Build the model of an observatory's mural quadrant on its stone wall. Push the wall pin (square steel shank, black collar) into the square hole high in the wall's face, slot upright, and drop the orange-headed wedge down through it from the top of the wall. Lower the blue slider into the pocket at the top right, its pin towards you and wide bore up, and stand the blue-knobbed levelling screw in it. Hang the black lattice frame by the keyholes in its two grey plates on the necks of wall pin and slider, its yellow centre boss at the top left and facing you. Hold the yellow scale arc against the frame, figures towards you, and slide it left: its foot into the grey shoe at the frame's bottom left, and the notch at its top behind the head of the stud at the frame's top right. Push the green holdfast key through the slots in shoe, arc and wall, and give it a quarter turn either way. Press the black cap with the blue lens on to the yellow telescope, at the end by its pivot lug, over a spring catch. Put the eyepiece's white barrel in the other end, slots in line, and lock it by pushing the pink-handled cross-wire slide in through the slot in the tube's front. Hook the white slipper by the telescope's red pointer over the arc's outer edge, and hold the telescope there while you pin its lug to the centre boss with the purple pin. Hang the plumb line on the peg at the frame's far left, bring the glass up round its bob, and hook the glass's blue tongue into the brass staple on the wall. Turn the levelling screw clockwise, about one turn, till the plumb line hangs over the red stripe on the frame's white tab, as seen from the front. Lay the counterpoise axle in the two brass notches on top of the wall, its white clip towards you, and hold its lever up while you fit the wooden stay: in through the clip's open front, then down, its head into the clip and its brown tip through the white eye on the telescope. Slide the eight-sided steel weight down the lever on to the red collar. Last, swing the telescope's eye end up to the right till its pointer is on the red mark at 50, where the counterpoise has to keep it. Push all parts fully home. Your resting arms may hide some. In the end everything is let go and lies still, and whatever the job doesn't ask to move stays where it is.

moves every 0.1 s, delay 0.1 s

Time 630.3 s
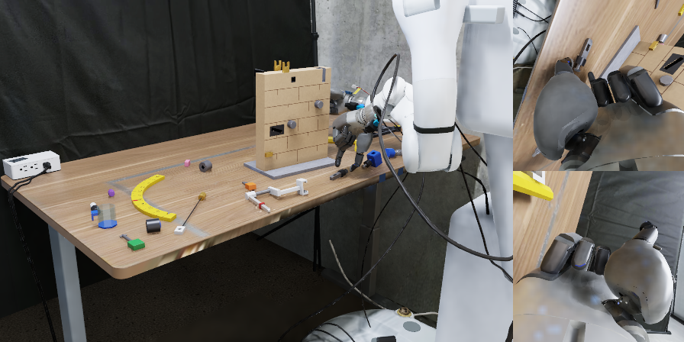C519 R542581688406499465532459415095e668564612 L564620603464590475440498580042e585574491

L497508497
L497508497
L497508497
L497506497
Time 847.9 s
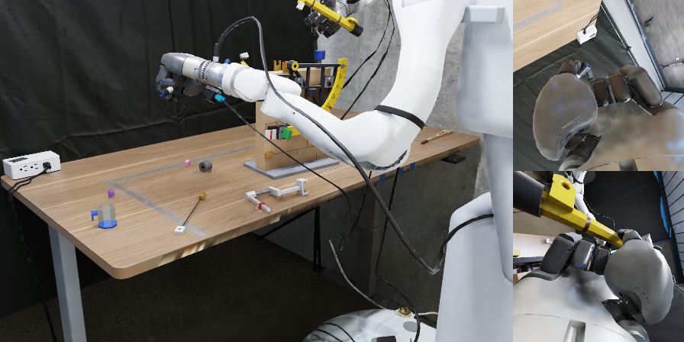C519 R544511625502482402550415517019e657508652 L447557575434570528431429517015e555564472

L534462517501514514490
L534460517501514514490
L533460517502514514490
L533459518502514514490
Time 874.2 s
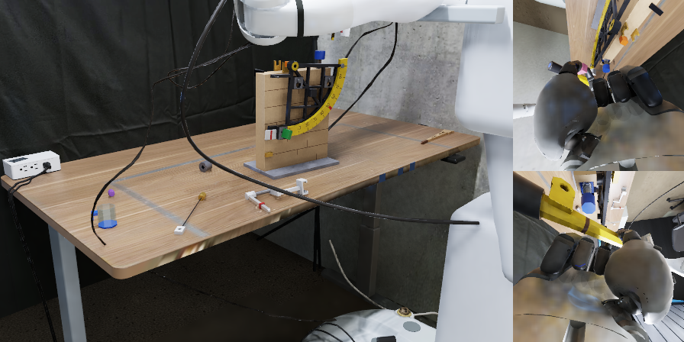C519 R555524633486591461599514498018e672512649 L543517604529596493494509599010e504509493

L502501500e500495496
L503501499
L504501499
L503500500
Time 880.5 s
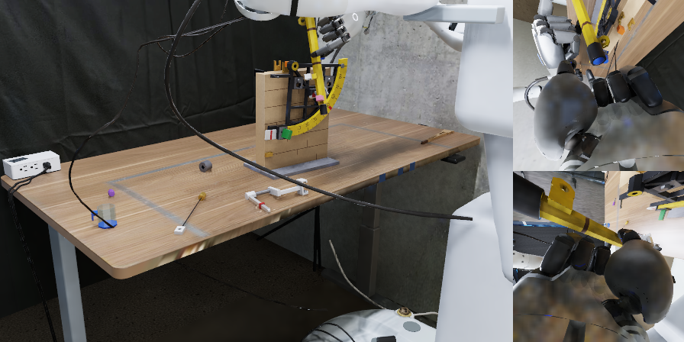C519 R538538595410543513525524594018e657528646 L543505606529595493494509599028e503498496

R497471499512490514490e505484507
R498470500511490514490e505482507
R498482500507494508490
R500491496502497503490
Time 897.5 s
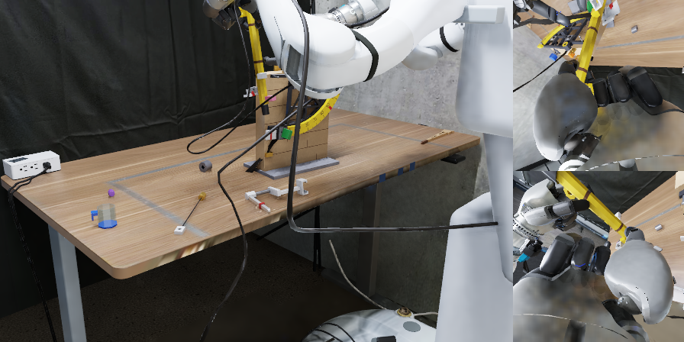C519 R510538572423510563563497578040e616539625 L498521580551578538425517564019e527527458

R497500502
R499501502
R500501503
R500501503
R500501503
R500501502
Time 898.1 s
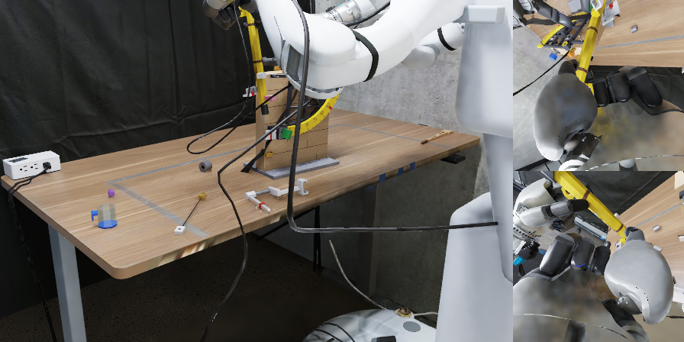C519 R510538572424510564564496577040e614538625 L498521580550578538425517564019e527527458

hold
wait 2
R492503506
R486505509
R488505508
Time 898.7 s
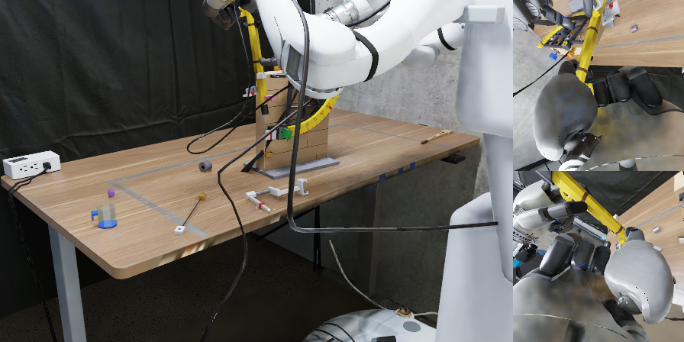C519 R507539575424510565565496576040e615537625 L498521580550578538425517564019e527527458

R491504505
R491503505
R492503504500500499500
R494502504
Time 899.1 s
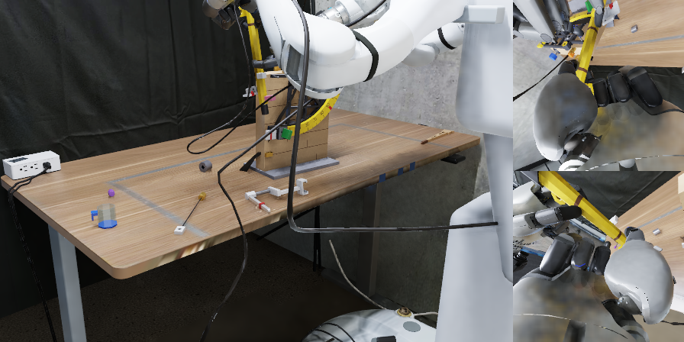C519 R503541577425510565565496576040e615536626 L498521580550578538425517564019e527527458

R494502502
R494501502
R495502502
R497501501
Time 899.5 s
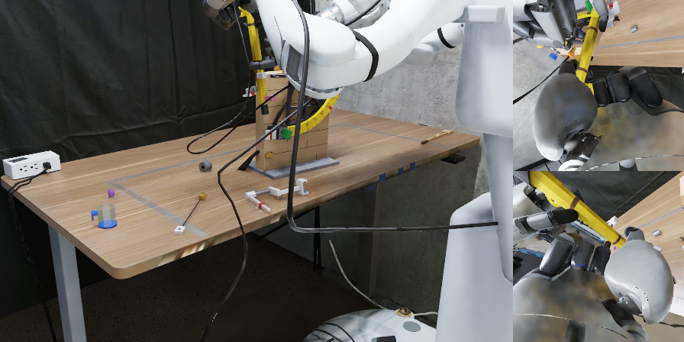C519 R501541579425510565565496576040e614536626 L498521580550578538425517564019e527527458

hold
R499502498499500500481
R499504498499500500481
R500504497500499500473
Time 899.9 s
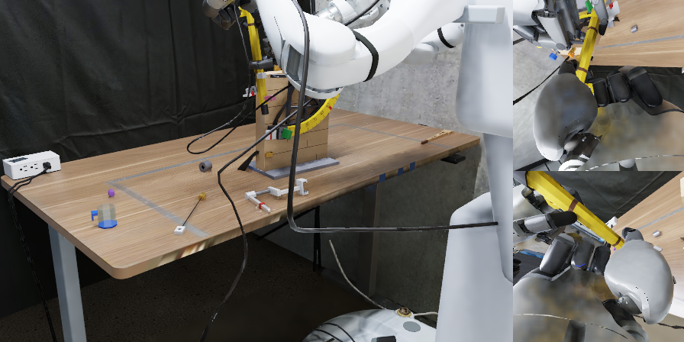C519 R501541579425510565566496575022e614536626 L498521580551578538425517564019e527527458

R500503497500499500480
R501502498500499499484
R501502497500499499484
R501502498500499499484
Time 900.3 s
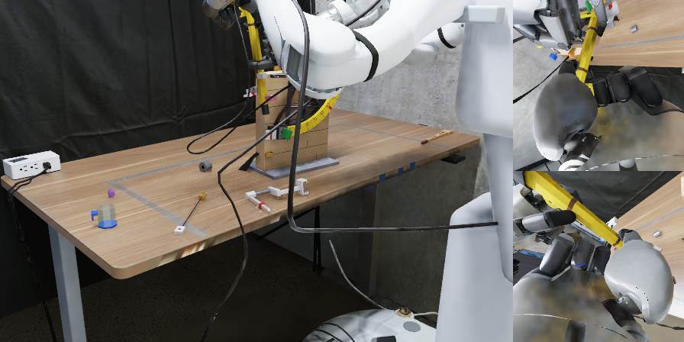C519 R501542579425510565565496576020e614536626 L498521580551578538425517564019e527527458

R501502498
R500502498
R500501498
R501501498
R501501498
R500501498
R500501498
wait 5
L501500500501499500523
L501500500501499500523
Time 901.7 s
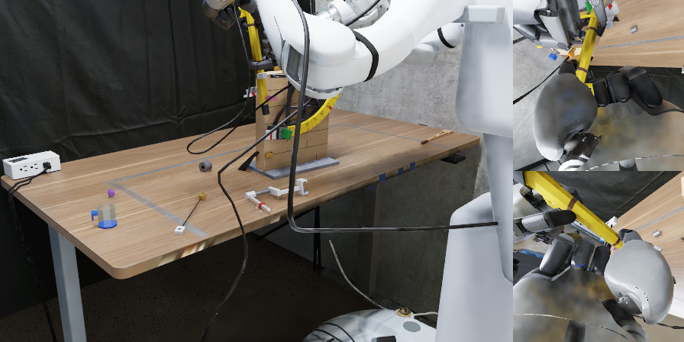C519 R501543578425511565565495576020e614536626 L498521580550577539425517564027e527527458

L500499500500500500517
R499496503 L501502499
R499496503 L501502500
R499497503 L501502500
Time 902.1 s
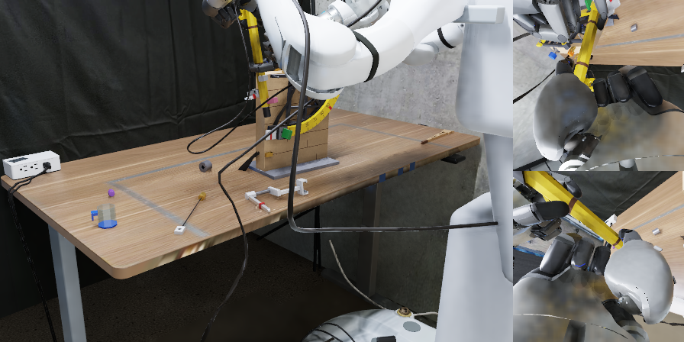C519 R501543578424511564564495577020e614536626 L498520580550578539425517564036e527527458

R499497503 L501502500
R499498503
R500499502
hold
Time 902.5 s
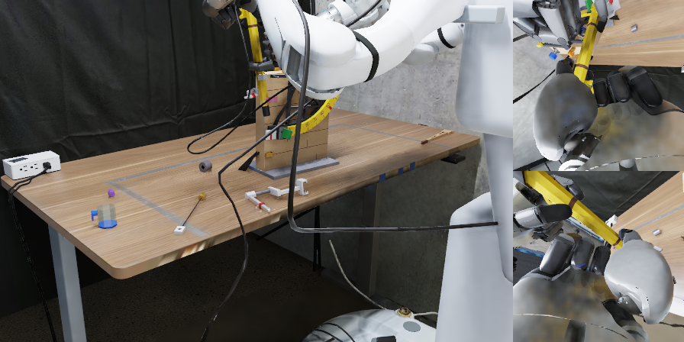C519 R501542578424511564564496576020e614536626 L498521580550577538425517564036e527528458

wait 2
L492500489
L484499478
L476497473
L475497473
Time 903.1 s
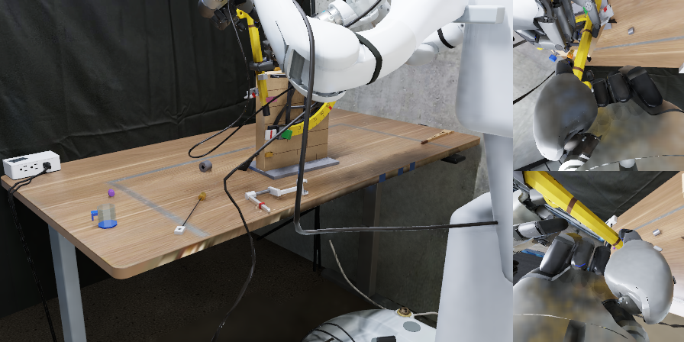C519 R501542578424511565565496576020e614536626 L494521573551578537426517564036e528529457

L472505478500497500500
L469513482498495501500
L481511489498497500500
R509509502501503502490 L482515496498497500500
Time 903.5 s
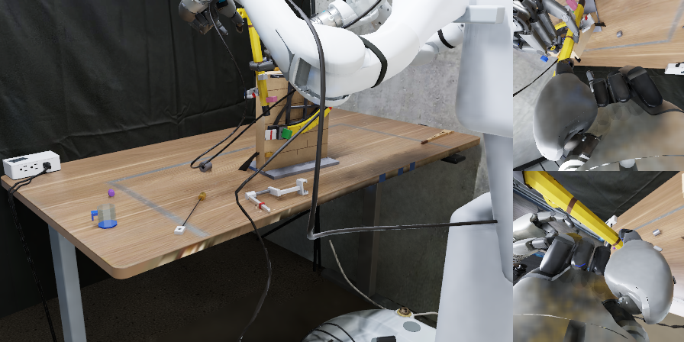C519 R501542578424511565565496576020e616538626 L484524566549579538423518561036e530530456

R518519504502506504490 L477522500497495501500
R525529501502506503490 L474528500496494501500
R518522497501503501490 L485518500497497501500
R518520497501503501490 L484518500498496501500
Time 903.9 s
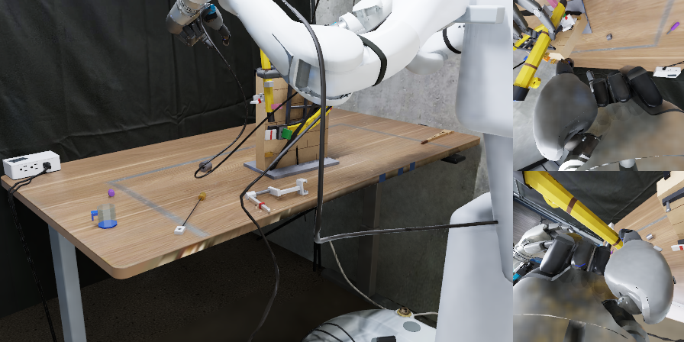C519 R508549581430504572572497570020e623545625 L476533567544581538419519555036e529529456

R521521501502505503490 L478523501497495501500
R525529501503506503490 L475529501496494501500
R517522497501503501490 L484519501497496501500e498503504
R518521497501503500490 L484517501498496501500e498504505
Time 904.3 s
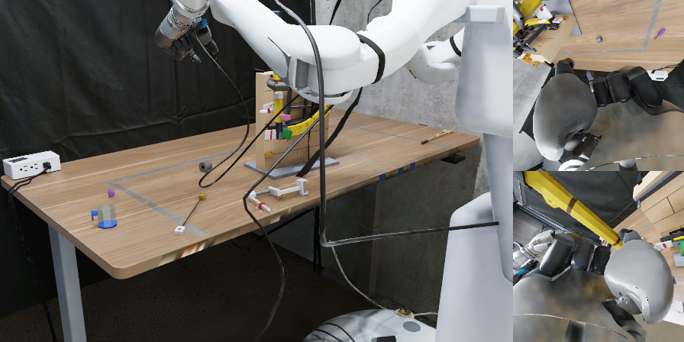C519 R515557582436498577577499564020e631551623 L468542567540584537415520549036e529529457

R521521502502505503490 L478521502498494501500
R525528501502506503490 L474527501497493501500
R518522497501503500490 L484518500497496501500
R518521499501501500490 L483518501497496501500
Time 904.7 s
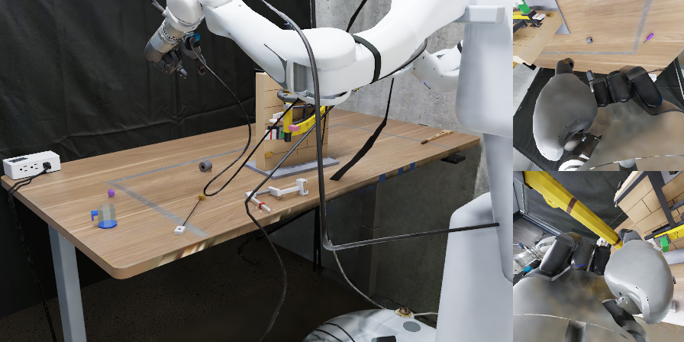C519 R522564584441494581581500559020e639555623 L461550567537585536412521542036e528530459

R520520506501502502490 L477521502497494502500
R525527507501502500490 L474527501497493502500
R517520500 L484517501498496501500
R516517503e522503501 L484518501497495501500
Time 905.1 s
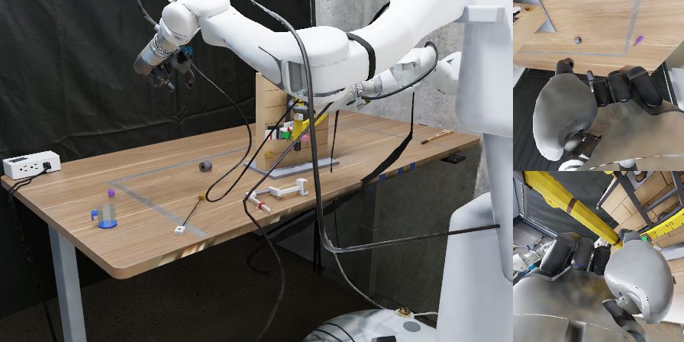C519 R530570588445491583583500555019e648556624 L453558568533587535409520535036e526529461

R518517508e528499505 L477521502496494503500
R523523513 L474527502496493502500
R516516507 L483517502498496501500
R512514505 L483516502497496501500
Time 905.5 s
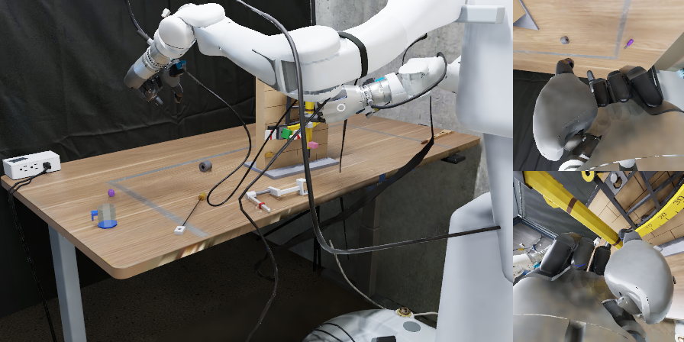C519 R537576592445491583583500555019e658555626 L445567568528590534406520527036e523530464

R511512507 L477520502496494502500
R514516511 L474525502496493502500e492508518
R510512506 L483515502498496502500
R503509506 L484516503498496501496
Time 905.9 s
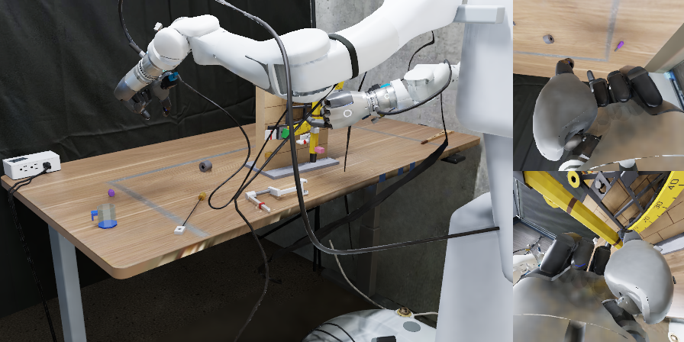C519 R541581596445492583583501556019e664553628 L436576569523592530403518518036e520532470

R498508509 L477521502496494502500
R497509515 L475526503495493502500
R497504511 L484515504498496502500
R494503511 L484515503498495502500
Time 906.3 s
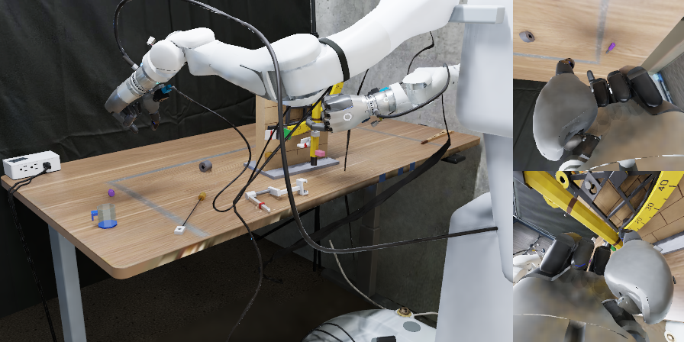C519 R540583601444492583583501556019e666551630 L428584569518595527402516509035e518534477

R491503512 L478522501496493503500
R490504516 L476528502496493503500
R493502511 L485517504498496502500
R497501504 L484516502497495502500
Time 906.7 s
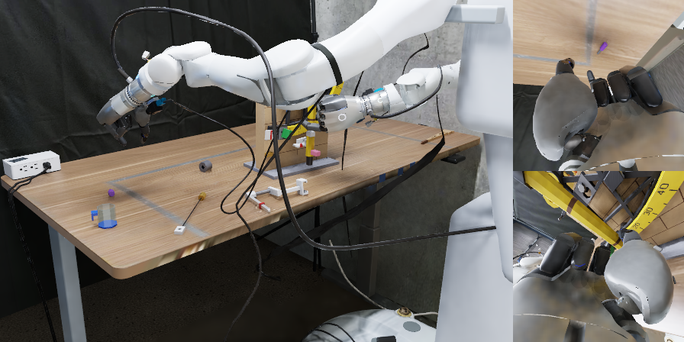C519 R538584605444492583583500556019e666550631 L420593569513597523401513501035e517537484

L478521501496493504500
L479526501496492503500
L487518503498495502500
L488513502498496502500
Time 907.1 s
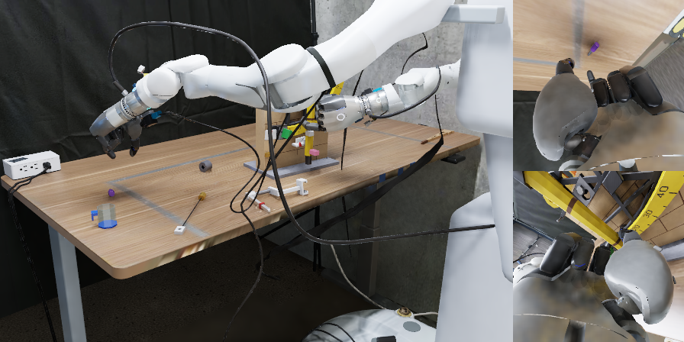C519 R537584605444492583583500556019e666550631 L414601569507598519401509492035e517540491

L487513500498495503500
L489514501498496502500
L491511502499497502500
L492507501499497502500
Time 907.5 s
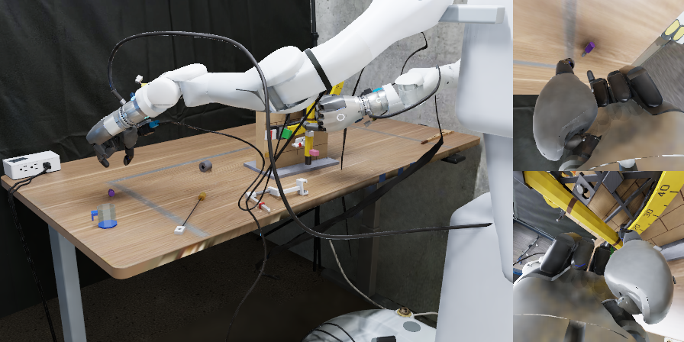C519 R537584605444492582583500556019e666550631 L410606568503599517401505486035e516541497

L494506501
L494506501499498501500
L494505500
L495505501499498501500
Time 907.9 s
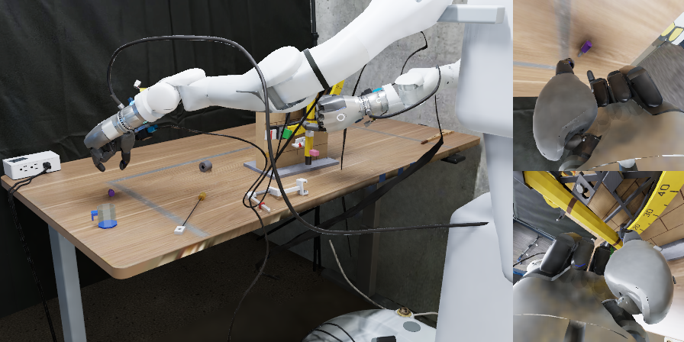C519 R537584605444492582583500556019e666550631 L407609568501599515401504484035e516541501

L495505500
L497503502
L498500501
L499499501
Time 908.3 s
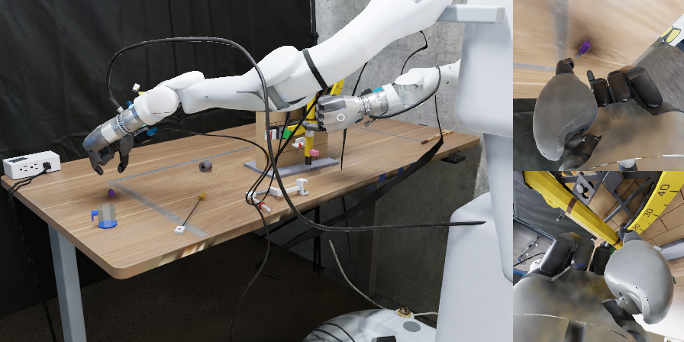C519 R537584605444492582583500556019e666550631 L406610568501599515402503482035e516542503

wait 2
L501510495500499501500
L502520490
L504520489
L503517490
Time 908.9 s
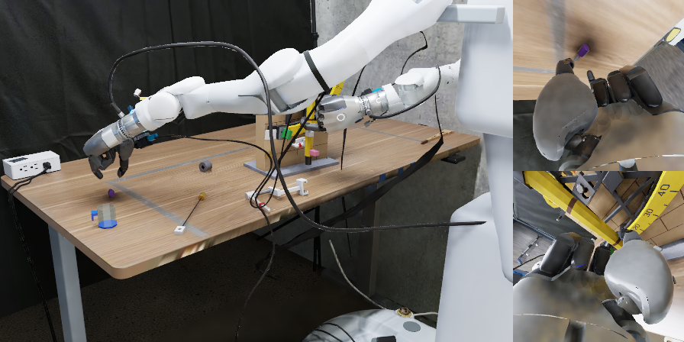C519 R537584605444492582583500556019e666550631 L407615566500599514402502481035e517543503

L502515493
L502512494
L502512496
L500511499
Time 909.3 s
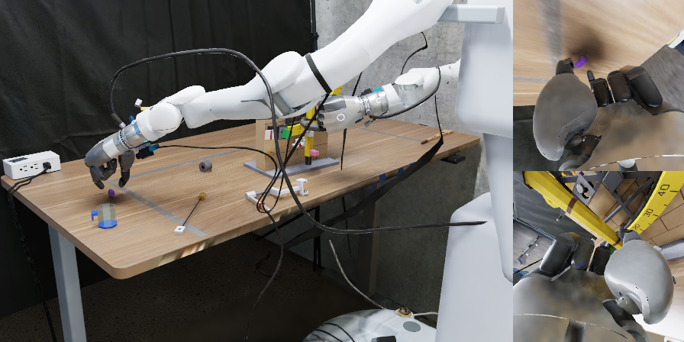C519 R537584605444492582583500556019e666550631 L407620564499599514402502482035e518544503

L501509499
L500506501
L499506501
L500508501
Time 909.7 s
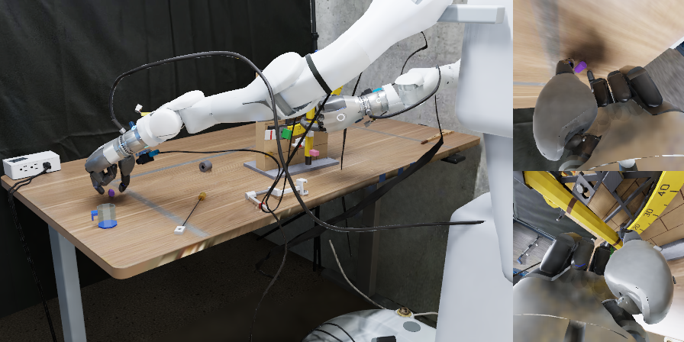C519 R537584605444492582583500556019e666550631 L407623564500599515402502481035e518544505

L500507501
L500504501
hold
L500501502499500500481
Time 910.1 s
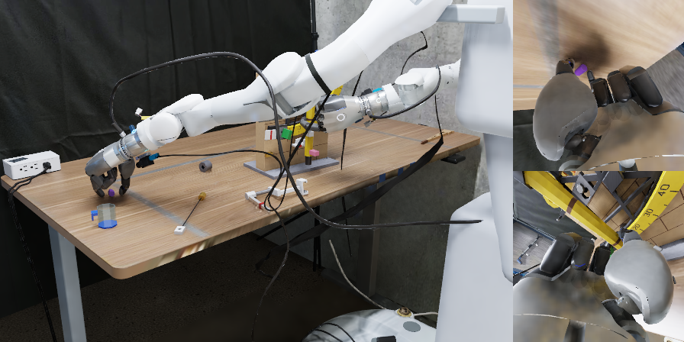C519 R537584605444492582583500556019e666550631 L407624564500599515402502481035e518544507

L499502504499500500481
L500501504500500500480
L500500502500500500486
L500500501500500500491
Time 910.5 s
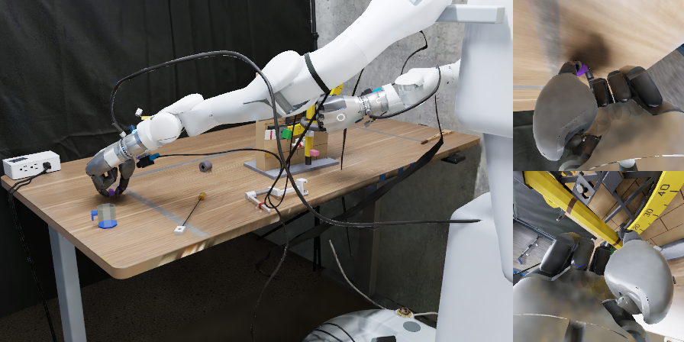C519 R537584605444492582583500556019e666550631 L407625565500599514402502481012e518544507

L500500500500500500491
L500500500500500500491
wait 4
L500487500
L500473500
L511474497504501495491
L524483493507501490491
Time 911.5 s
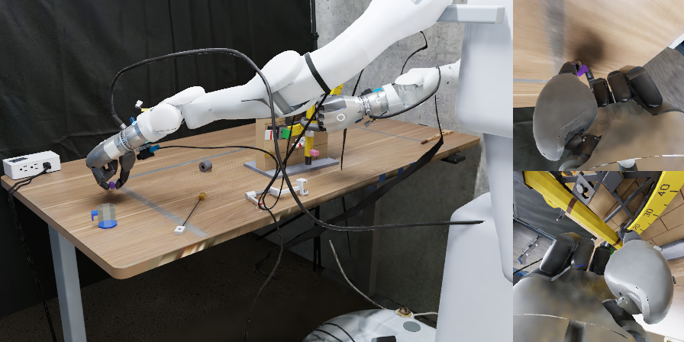C519 R537584605444492582583500556019e666550631 L409617566503599516402506482012e518544502

L532495488507500487491
L534501488508500486491
L524503492506500490491
L524502492505499491491
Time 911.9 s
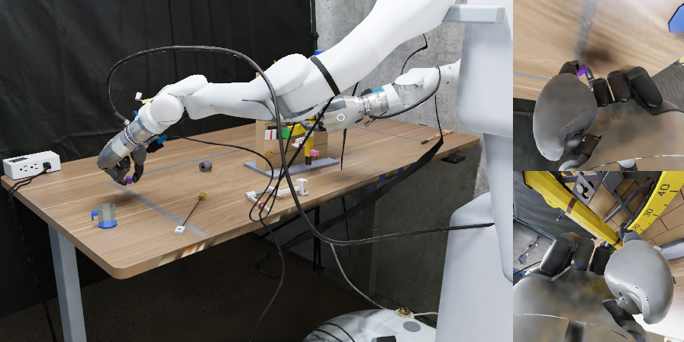C519 R537584605444492582583500556019e666550631 L422616563522594527405527484012e520544489

L532499494507499488491
L526500494506500490491
L524497494505499491491
L531493497507498488491
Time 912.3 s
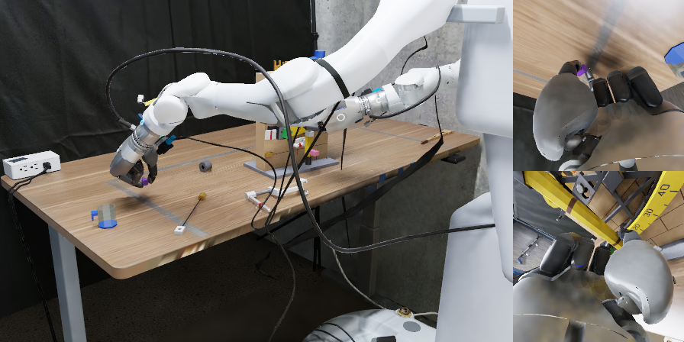C519 R537584605444492582583500556019e666550631 L432616562534588535410540486012e522545484

L527493498506499490491
L525491498505498491491
L529486501506498489491
L528485503507499490491
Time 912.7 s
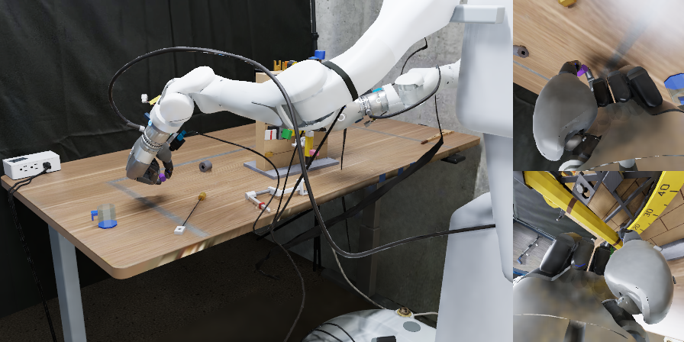C519 R537584605444492582583500556019e666550631 L445612563546577543418556488012e525545478

L531478504508499488491
L538471507509499485491
L538466509510500485491
L535466508510501485491
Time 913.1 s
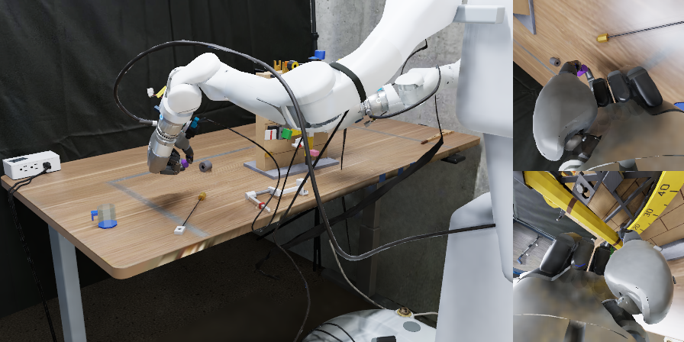C519 R537584605444492582583500556019e666550631 L460601566560560552431572496012e527545474

L533469507510502485491
L532471507510502485491
L532474506510501484491
L533477506510500483491
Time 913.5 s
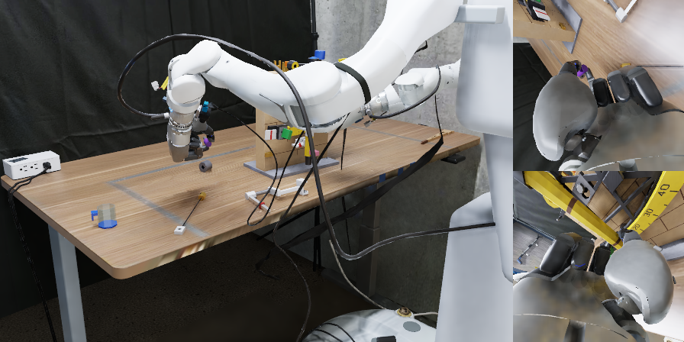C519 R537584605444492582583500556019e666550631 L474590570573537557449586509012e529545471

L532481506509498483491
L531484507507497484491
L520491504504498490491
L521491505504498489491
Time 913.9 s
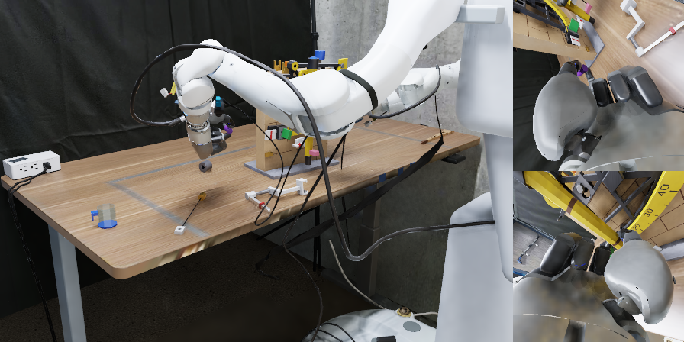C519 R537584605444492582583500556019e666550631 L485584572577516562467593517012e532549471

L528488506505496485491
L520492505504497490491
L519493505504496490491
L525491507504494485491
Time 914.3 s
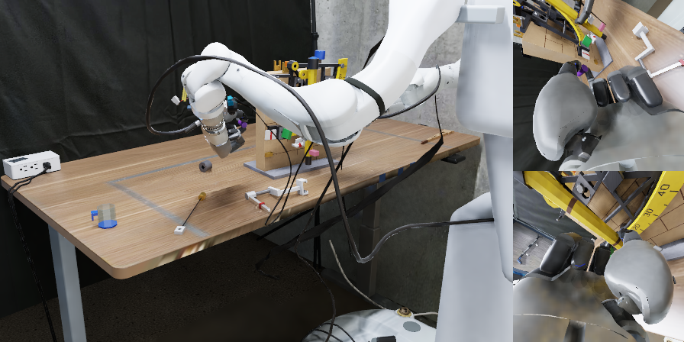C519 R537584605444492582583500556019e666550631 L494580574575500567482596520012e536553472

L521494505503496489491
L517494504502496491491e505497489
L518493505502496490491e501489480
L519496502501496489491
